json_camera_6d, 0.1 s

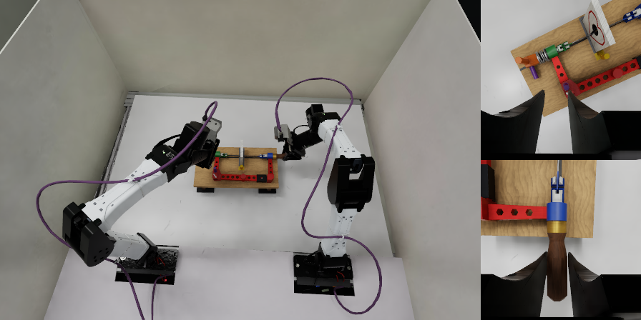R 172 -18 1013, -71 35 61, -1 -87 48, 26. L -108 -15 893, 31 -22 92, 90 40 -20, 30. Camera 984, 0 -47 -88
{"right": {"position": [0.172, -0.018, 1.013], "rotation": [-0.704, -0.339, -0.624, -0.009, -0.874, 0.485], "gripper": 0.026}, "left": {"position": [-0.108, -0.015, 0.893], "rotation": [0.321, -0.891, -0.322, 0.895, 0.397, -0.204], "gripper": 0.030}}

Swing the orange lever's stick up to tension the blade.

{"right": {"position": [0.187, -0.022, 1.013], "rotation": [-0.706, -0.336, -0.624, -0.009, -0.876, 0.482], "gripper": 0.014}, "left": {"position": [-0.108, -0.014, 0.893], "rotation": [0.322, -0.891, -0.322, 0.895, 0.397, -0.204], "gripper": 0.030}}
